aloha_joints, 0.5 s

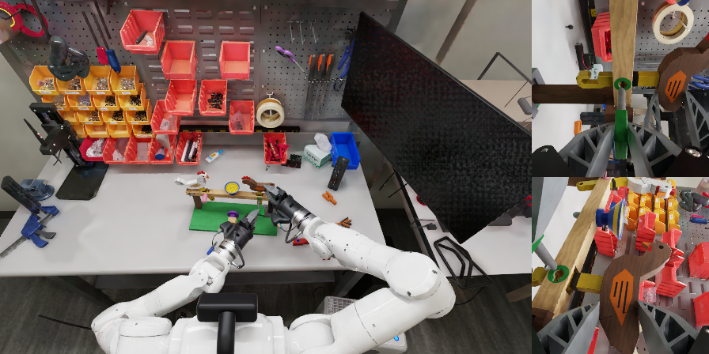R joints 64 -43 -87 -123 11 0 -38, 516 -91 225, 73 68 -10, -1 16 99, 33. L joints -108 50 142 -133 -119 -32 19, 452 -62 160, 84 -54 1, -1 0 100, 10. Camera -81 -61 1046, 62 -2 -78, 0 -100 3
[-1.891, 0.878, 2.472, -2.321, -2.068, -0.556, 0.333, 0.13, 1.114, -0.747, -1.514, -2.155, 0.199, 0.003, -0.655, 0.42]

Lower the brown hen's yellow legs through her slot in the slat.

[-1.899, 0.893, 2.464, -2.283, -2.084, -0.535, 0.301, 0.00, 1.101, -0.738, -1.515, -2.165, 0.189, 0.032, -0.680, 0.00]
